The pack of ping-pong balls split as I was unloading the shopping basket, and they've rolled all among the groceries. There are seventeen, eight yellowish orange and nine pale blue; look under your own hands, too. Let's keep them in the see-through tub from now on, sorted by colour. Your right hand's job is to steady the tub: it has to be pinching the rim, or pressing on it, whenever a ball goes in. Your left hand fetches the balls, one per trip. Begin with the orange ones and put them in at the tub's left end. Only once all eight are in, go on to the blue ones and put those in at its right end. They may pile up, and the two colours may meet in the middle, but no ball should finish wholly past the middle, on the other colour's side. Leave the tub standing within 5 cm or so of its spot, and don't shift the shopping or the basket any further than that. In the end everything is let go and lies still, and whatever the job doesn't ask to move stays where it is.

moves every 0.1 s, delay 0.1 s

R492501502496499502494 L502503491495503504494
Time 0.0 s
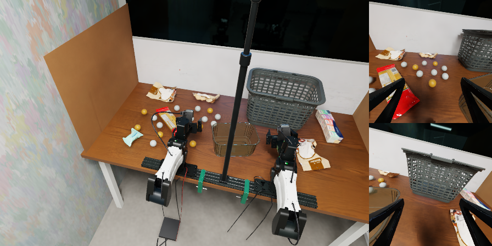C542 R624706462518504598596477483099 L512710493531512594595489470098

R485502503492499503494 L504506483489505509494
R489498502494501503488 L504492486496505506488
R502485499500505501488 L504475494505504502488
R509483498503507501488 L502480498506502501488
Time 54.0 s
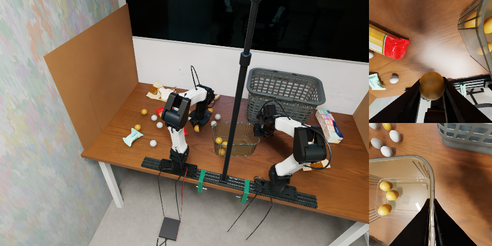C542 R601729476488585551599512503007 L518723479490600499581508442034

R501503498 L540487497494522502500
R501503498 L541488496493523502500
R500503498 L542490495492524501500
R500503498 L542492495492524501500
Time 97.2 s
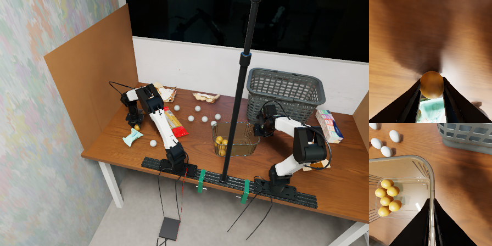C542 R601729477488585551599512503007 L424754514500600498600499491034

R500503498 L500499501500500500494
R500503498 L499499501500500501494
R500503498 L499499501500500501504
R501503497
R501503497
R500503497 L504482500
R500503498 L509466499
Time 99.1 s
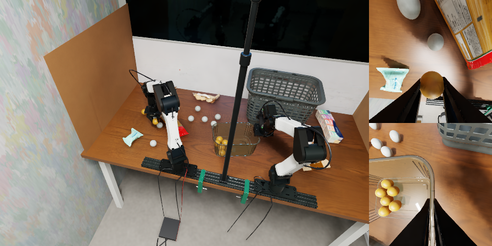C542 R601729477488585551599512503007 L455734507501600495599499488034

R500503498 L542490489502498501500
R500503498 L531489493503498502500
R500503498 L531490492502500502500
R500503497 L535491488501503502500
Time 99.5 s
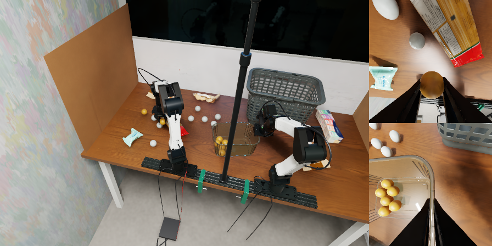C542 R601729477488585551599512503007 L468732505500600495599500487034

R501503498 L541490485500506502500
R501503498 L529490488501503502500
R500503497 L528491488500506503500
R500503498 L532492485498510503500
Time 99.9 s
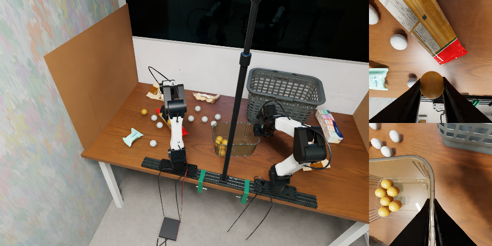C542 R601729477488585551599512503007 L478731502499600495598500479034

R500503498 L531492486499511503500
R501503497 L530490486499512503500
R501503498 L531490484499513504500
R500503498 L535489483498516504500
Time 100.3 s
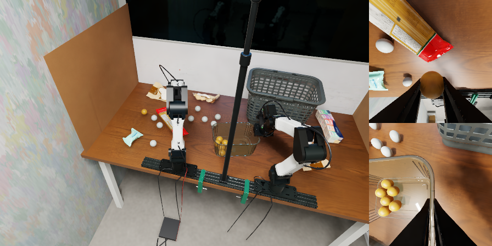C542 R601729477488585551599512503007 L490729499496599491593500464034

R500503497 L536488484499516504500
R500503497 L535487484499516504500
R500503498 L534486487501516503500
R501503498 L535484489502516503500
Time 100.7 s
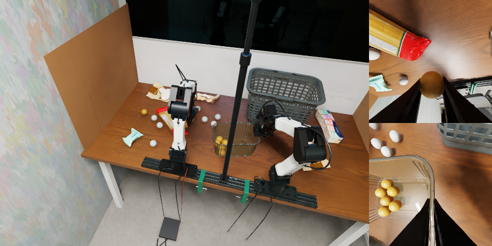C542 R601729477488585551599512503007 L503727492490598485584500445034

R501503497 L535483489502516503500
R500503497 L535483489501516502500
R500503497 L535485489500516502500
R500503497 L535488488499516503500
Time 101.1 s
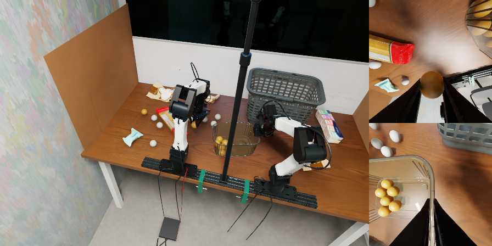C542 R601729477488585551599512503007 L515723487485598485570500428034

R500503498 L536490486499517503500
R501503498 L536491486499516503500
R501503498 L535490486499516502500
R500503497 L535492486498516502500
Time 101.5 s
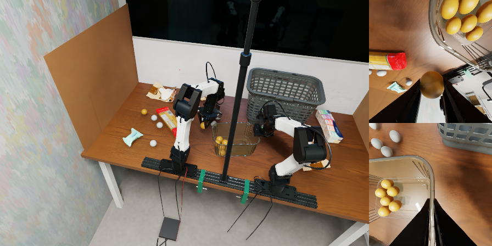C542 R601729477488585551599512503007 L528719481479597485553499415034

R500503498 L536493486498516502500
R500503498 L537496485498517502500
R500503497 L537498484497518502500
R500503498 L535503484497518502500
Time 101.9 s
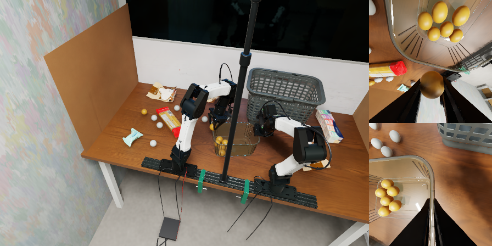C542 R601729477488585551599512503007 L540718476472595486536497407034

R501503498 L534508485497518501500
R501503498 L524519488497517501500
R500503497 L515528491496517501500
R500503497 L505535495497514501500
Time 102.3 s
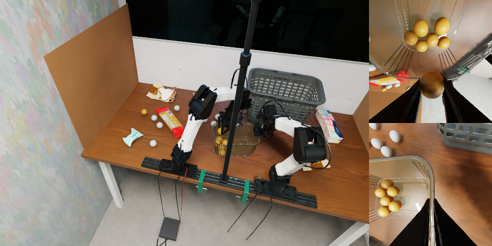C542 R601729477488585551599512503007 L550722472468594489518494402034

R500503497 L495538494496513503500
R501503498 L493526494497509504500
R501503498 L492522495498507503500
R500503497 L494521496499506502500
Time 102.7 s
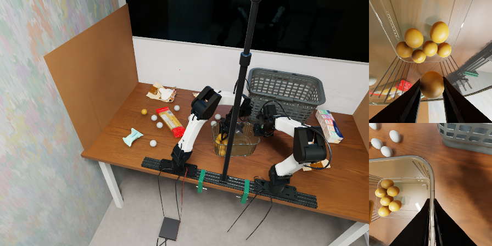C542 R601729477488585551599512503007 L551732471467594488508491401034

R500503497 L493519496499505502500
R500503498 L493517496499504502500
R500503498 L494516496500504502500
R500503497 L494515496500503502500
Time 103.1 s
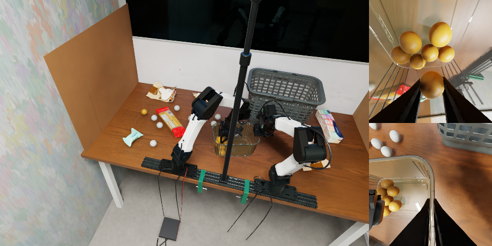C542 R601729477488585551599512503007 L550737471466594489506490401034

R501503497 L494512496500503502500
R501503498 L494511497500502502500
R500503498 L494510497500502502500
R500503497 L494511496500502502500
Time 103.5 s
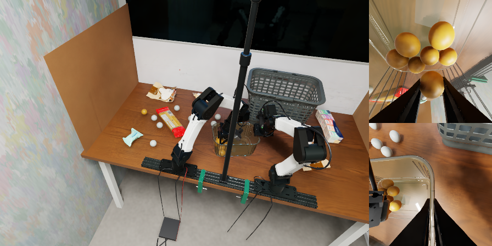C542 R601729477488585551599512503007 L550740470466593489505490401034

R500503497 L494511496500502502500
R501503497 L494509497
R501503498 L495506497
R500503498 L495504497
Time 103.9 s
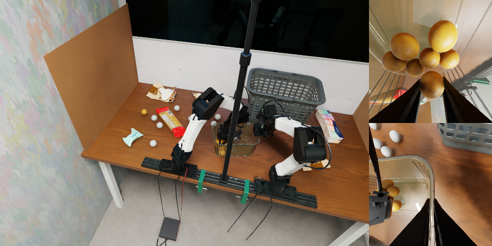C542 R601729477488585551599512503007 L549742470466593489505490401034

R500503497 L496504497
R500503497 L496504497500502502514
R500503498 L496505497500502502514
R501503497 L497504498500502501509
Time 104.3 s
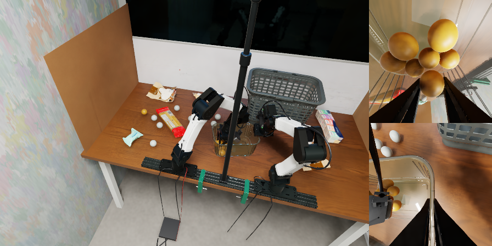C542 R601729477488585551599512503007 L549743470465593489504490401042

R501503498 L498502499
R500503498 L498501499
R500503498
R500503498
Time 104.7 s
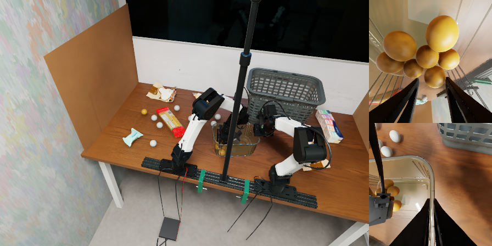C542 R601729477488585551599512503007 L548744469465593489503490401047

R500503497
R500503497
R501503497
R501503498
R500503498
R500503497
R500503498
R500503498
R500503497 L505482502
R501503498 L508464504
R501503498 L512444506502498497513
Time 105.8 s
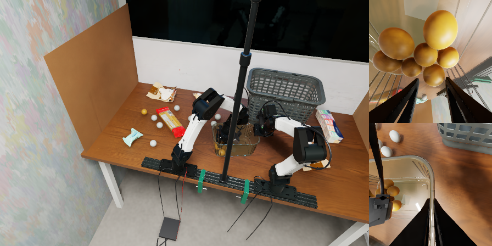C542 R601729477488585551599512503007 L547742469462592488503489401047

R500503497 L514434507505496494513
R500503498 L497436511508491490507
R500503498 L482442516511486487500
R501503498 L468460519511482487500
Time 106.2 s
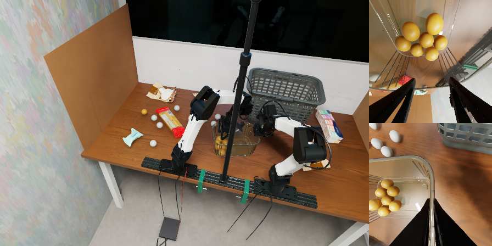C542 R601729477488585551599512503007 L548724470466593490505491401060

R501503497 L461476520510481489500
R500503497 L464490515508484493500
R500503498 L465496515507484493500
R500503498 L463497516508484492500
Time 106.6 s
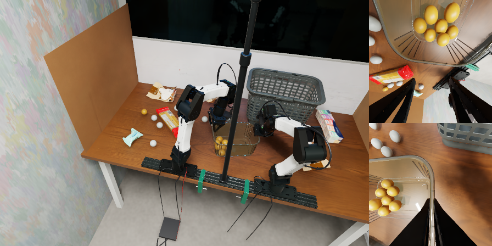C542 R601729477488585551599512503007 L537716476479598495521499402060

R500503497 L464496515507485493500
R501503497 L464497515508486492500
R501503498 L463500516508486492500
R500503498 L466500513506488493500
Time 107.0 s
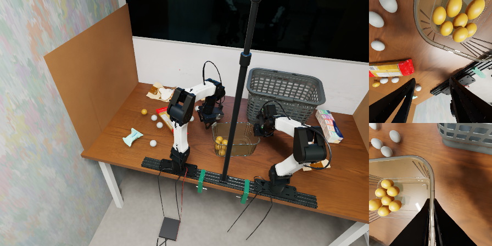C542 R601729477488585551599512503007 L525716482488599501538506408060

R500503498 L466500513506488492500
R500503497 L465501515507488491500
R500503497 L468501512506489492500
R501503498 L469501512506490491500
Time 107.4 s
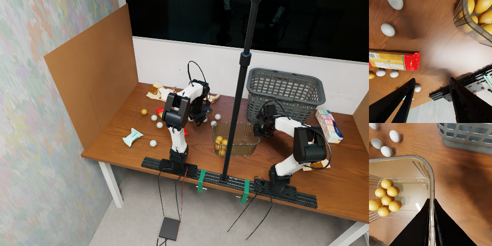C542 R601729477488585551599512503007 L514717487493599508551510415060

R501503498 L469502514506489490500
R500503497 L471502513506490490500
R500503497 L472502514506490490500
R500503498 L471503515507490489500
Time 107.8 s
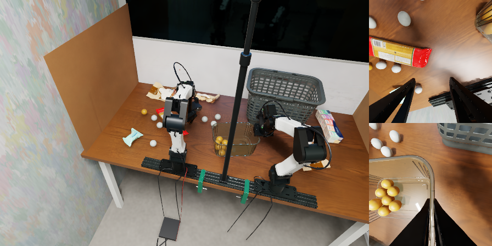C542 R601729477488585551599512503007 L501719493500599516565512425060

R500503498 L474503514506490489500
R501503497 L474503514507490489500
R501503497 L474503517508490488500
R500503498 L476503515507491489500
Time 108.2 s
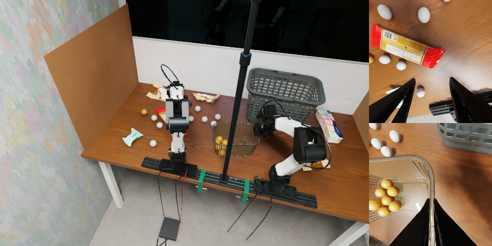C542 R601729477488585551599512503007 L490721499505597525576512437060

R500503498 L476505516506490488500
R500503497 L475508519506489488500
R501503497 L484507513504492490500
R501503498 L484507512504492489500
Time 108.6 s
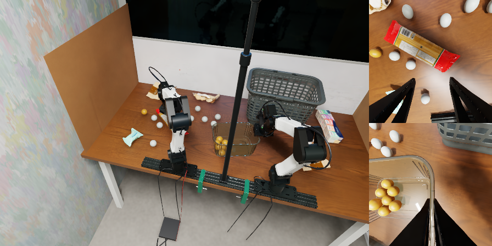C542 R601729477488585551599512503007 L480722506509593534585511449060

R500503498 L480507517505491488500
R500503498 L473509521506489488500
R500503498 L473509522506489488500
R500503497 L473505525506490489500
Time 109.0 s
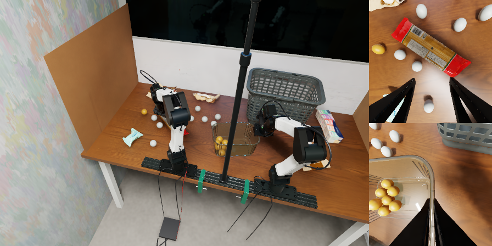C542 R601729477488585551599512503007 L472726511511591541590507458060

R500503498 L472504526506490489500
R501503498 L470501530506492491500
R501503497 L469500531506493492500
R500503497 L468500532505495494500
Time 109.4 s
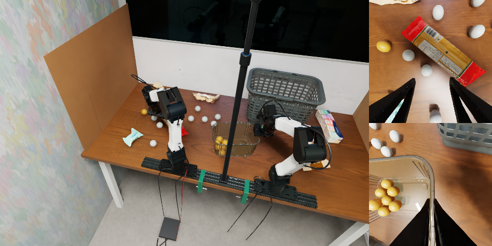C542 R601729477488585551599512503007 L462730518514588545594502466060

R500503497 L468501531504497495500
R500503497 L467502531504498496500
R501503498 L467502531504499497500
R501503498 L467503530504500498500
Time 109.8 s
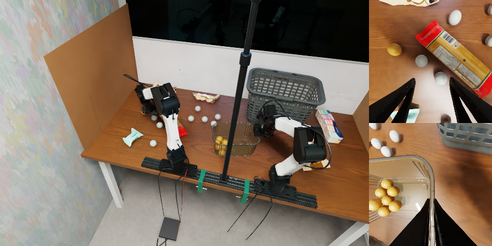C542 R601729477488585551599512503007 L452733527515588546595500470060

R500503498 L466504530503501498500
R500503498 L467506528503501498500
R500503498 L469507526503500498500
R500503497 L479503517502500498500
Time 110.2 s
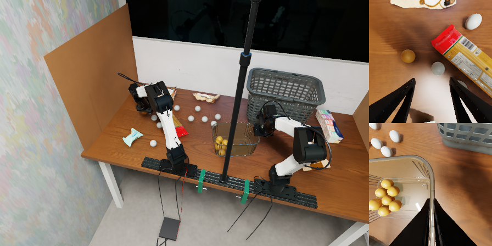C542 R601729477488585551599512503007 L442736536514587547596500470060

R500503497 L482502515502500497500
R501503498 L482501515503501498500
R501503498 L482502514503500498500
R500503498 L485504510502500497500
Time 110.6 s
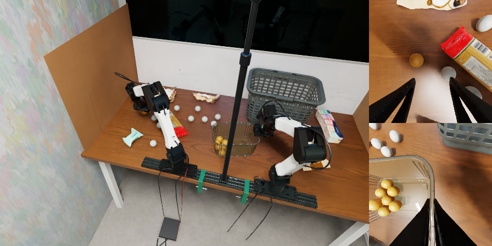C542 R601729477488585551599512503007 L437738540514587547595500470060

R500503497 L487504510502500497500
R500503497 L487503510502500497500
R501503497 L489502508502500497500
R501503498 L490502507502500498500
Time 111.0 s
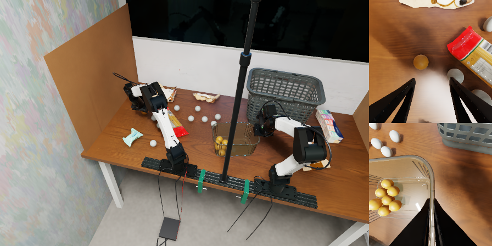C542 R601729477488585551599512503007 L434740543515587547595500470060

R500503498 L490503506503500498500
R500503498 L490504506502500498500
R500503497 L490504507502500497500
R500503497 L491502506503500498500
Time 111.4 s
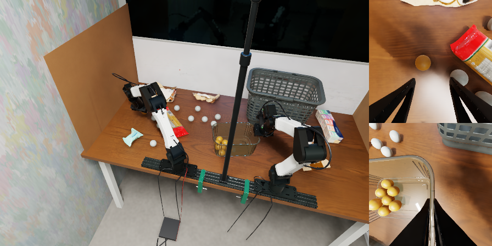C542 R601729477488585551599512503007 L433741544515587547595500470060

R500503498 L493500504503500498500
R501503498 L494499503502499498500
R501503497 L494499503502499497500
R500503497 L494499503502499497500
R500503498 L494499503502499497500
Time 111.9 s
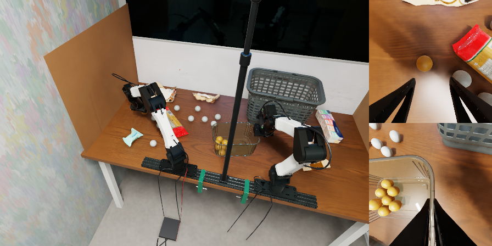C542 R601729477488585551599512503007 L432742545515587547595500470060

R500503497 L496499502
R501503497
R501503498
R500503498
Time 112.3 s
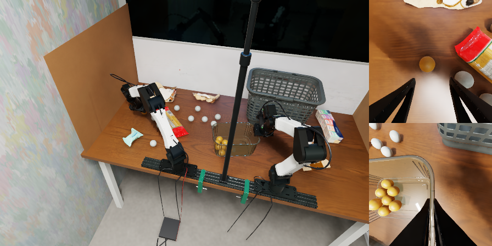C542 R601729477488585551599512503007 L430742546516586548595499470060

R500503497
R500503497
R500503497
R501503498 L497507507
R501503497 L494514514
